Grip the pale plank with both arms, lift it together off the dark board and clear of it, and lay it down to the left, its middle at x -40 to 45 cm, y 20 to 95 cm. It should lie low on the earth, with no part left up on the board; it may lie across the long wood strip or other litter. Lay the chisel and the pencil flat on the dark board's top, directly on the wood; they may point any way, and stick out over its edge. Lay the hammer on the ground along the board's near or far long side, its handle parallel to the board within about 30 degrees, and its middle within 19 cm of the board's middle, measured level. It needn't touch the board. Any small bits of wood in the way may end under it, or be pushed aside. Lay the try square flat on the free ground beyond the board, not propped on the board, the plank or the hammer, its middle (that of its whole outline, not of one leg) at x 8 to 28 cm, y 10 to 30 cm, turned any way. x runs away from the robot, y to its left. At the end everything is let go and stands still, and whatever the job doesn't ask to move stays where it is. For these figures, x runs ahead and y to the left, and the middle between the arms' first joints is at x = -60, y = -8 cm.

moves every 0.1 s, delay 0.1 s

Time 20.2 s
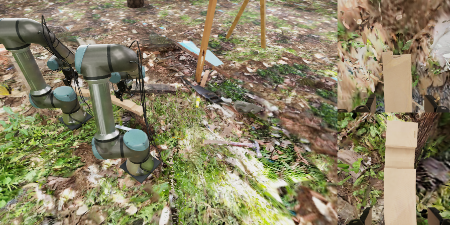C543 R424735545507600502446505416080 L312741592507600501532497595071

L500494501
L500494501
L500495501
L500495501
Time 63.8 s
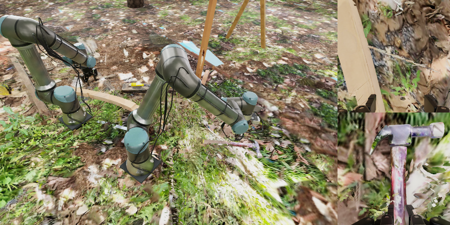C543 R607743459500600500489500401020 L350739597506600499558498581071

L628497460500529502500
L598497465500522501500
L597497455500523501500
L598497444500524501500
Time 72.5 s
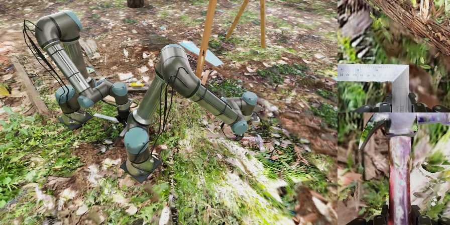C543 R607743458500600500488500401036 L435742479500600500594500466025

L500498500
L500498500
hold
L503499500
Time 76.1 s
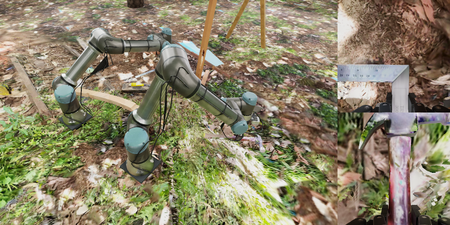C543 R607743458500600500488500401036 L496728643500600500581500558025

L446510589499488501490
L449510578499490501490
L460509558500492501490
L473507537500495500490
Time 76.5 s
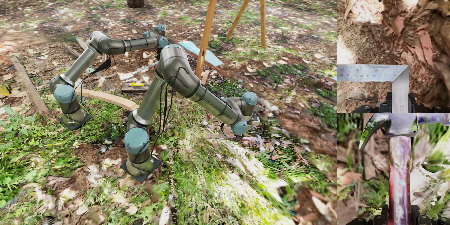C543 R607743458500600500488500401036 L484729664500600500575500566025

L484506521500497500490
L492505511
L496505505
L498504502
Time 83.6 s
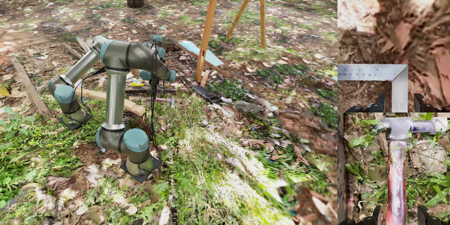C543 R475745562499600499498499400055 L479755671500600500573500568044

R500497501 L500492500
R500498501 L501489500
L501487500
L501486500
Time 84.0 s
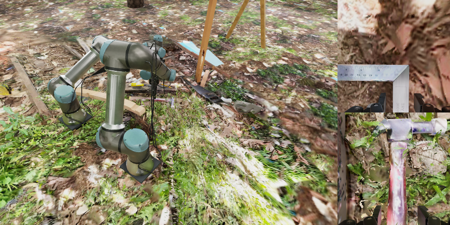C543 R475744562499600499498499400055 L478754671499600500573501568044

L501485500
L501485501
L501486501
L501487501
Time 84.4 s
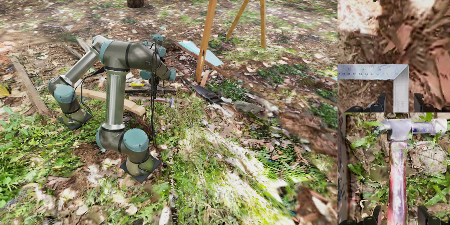C543 R475743562499600500498500400055 L478752671499600500573501568044

L501487501
L501488500
L501488500
L501489500
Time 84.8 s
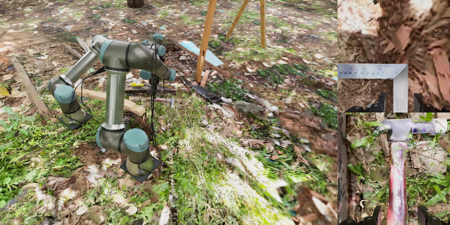C543 R475743562499600500498500400055 L478751671499600500573501568044

L501490501
L501490501
L501491501
L501491501
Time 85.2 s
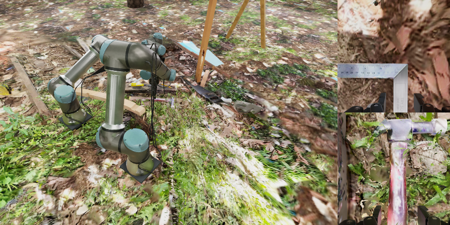C543 R475743562499600500498500400055 L478749671499600500573501568044

L501491501
L501490500
L501490500
L501490500
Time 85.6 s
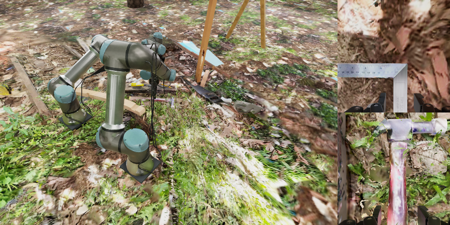C543 R475743562499600500498500400055 L478749671499600500573501568044

L501490501
L501491501
L501491501
L501492501
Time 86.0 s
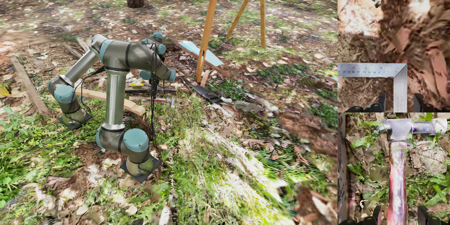C543 R475744562499600500498500400055 L478747671499600500573501568044

L501493500
L501494500
L501494500
L501495500
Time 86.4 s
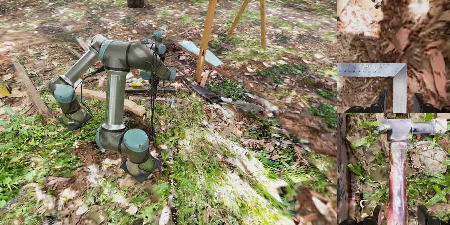C543 R475744562499600500498499400055 L478747671499600500573501568044

L501497500
hold
hold
hold
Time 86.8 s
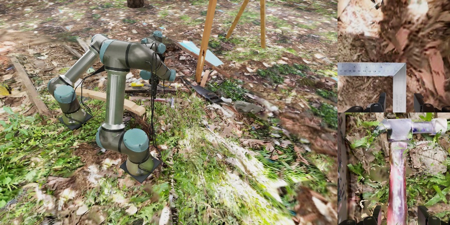C543 R475744562499600500498499400055 L478746671499600500573500568044

hold
hold
hold
hold
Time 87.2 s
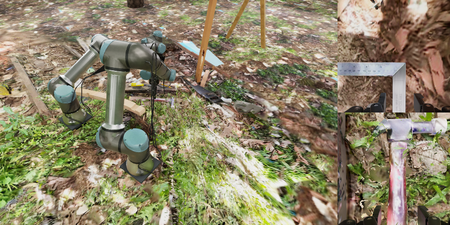C543 R475744562499600500498499400055 L479745671499600500573500568044

hold
hold
hold
hold
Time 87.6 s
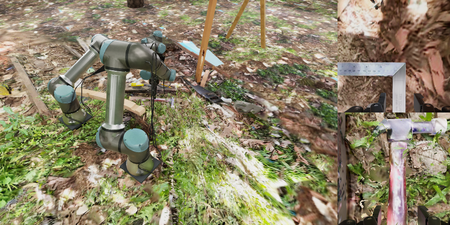C543 R475744562499600499498499400055 L479745671499600500573500568044

hold
hold
hold
hold
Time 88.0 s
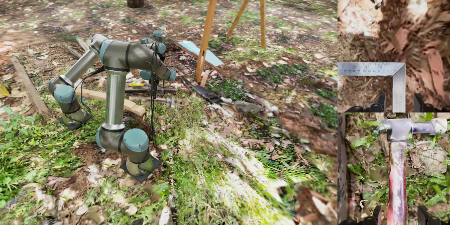C543 R475744562499600499498499400055 L479745671499600500573500568044

done
